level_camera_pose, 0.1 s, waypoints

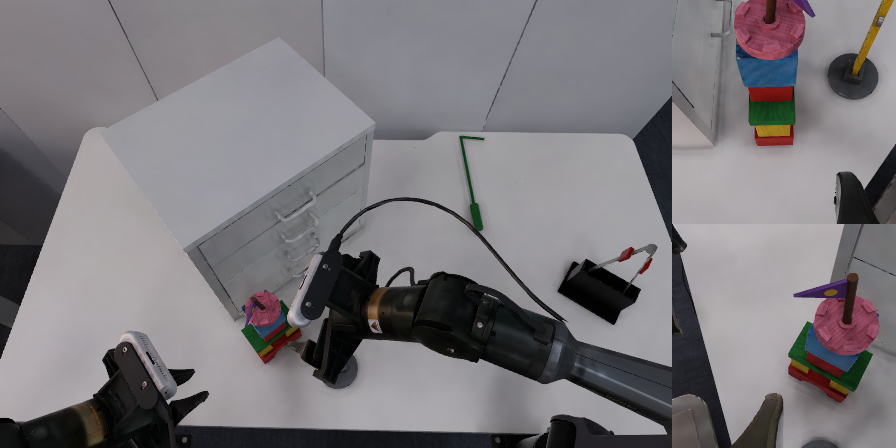R -34 577 182, -63 74 24, 36 0 93, 91. L -197 624 94, 52 74 42, 63 1 -78, 29. Camera 892, -1 88 48, 100 1 0
R491644296437574524536500593091 L451656274552574542563501422029

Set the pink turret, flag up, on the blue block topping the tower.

done
